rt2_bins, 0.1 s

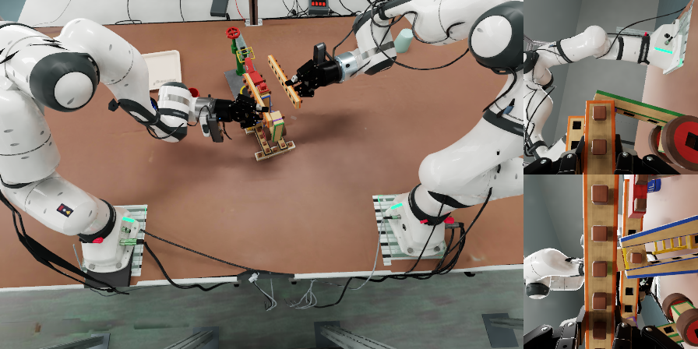R 371 -105 265, -34 94 -1, -18 -8 -98, 32. L 300 -23 227, -20 -97 9, -19 -5 -98, 32. Camera -257 11 1030, 39 -1 -92, -5 -100 -1

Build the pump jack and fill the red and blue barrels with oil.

0 127 127 123 128 129 131 255 128 128 128 128 128 128 255
